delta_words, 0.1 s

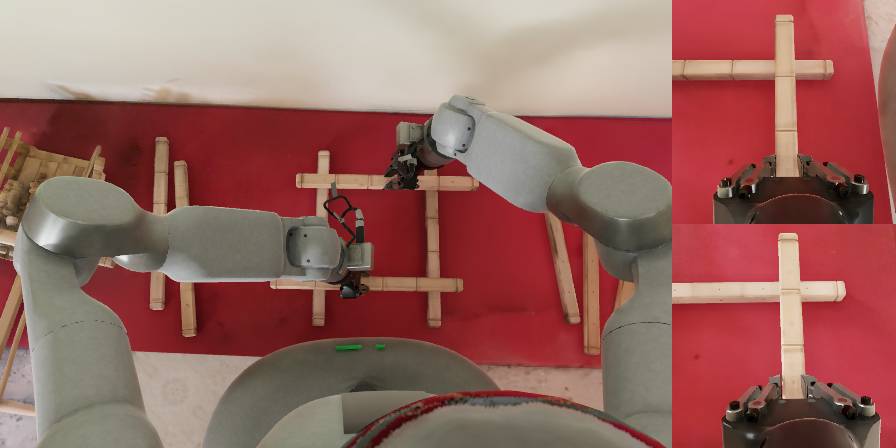R 103 1178 422, -34 94 1, 2 0 100, 20. L 62 1174 213, 35 94 0, -1 0 -100, 22. Camera 1247, 0 96 27, 100 0 0

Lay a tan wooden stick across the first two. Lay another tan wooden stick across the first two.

R left 8 down 10 away 3 tipaway 0 close 19 L right 10 down 9 near 3 tipaway 0 close 22
